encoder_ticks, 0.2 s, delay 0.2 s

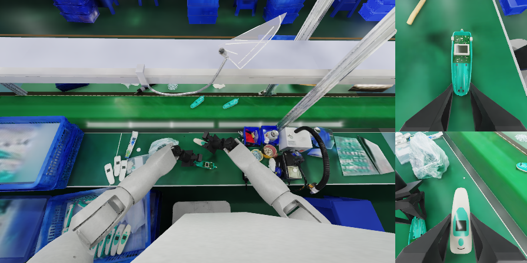R joints -6 -18 34 72 6 -15 34, 508 -7 78, 34 64 -69, 89 -46 1, 37. L joints 13 26 -50 -68 -18 -1 53, 400 53 19, -11 -56 -82, -98 19 1, 32. Torso joints -65. Base. Camera 159 59 963, 44 -2 -90, -2 -100 2
1977,1848,2438,2865,2117,1882,2435,37,2192,2349,1476,1277,1842,2034,2649,32,-65,0,0,2048

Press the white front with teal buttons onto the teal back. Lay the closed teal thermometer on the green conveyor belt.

1998,1767,2459,2903,2119,1944,2517,27,2192,2349,1476,1277,1842,2034,2649,29,-65,0,0,2048
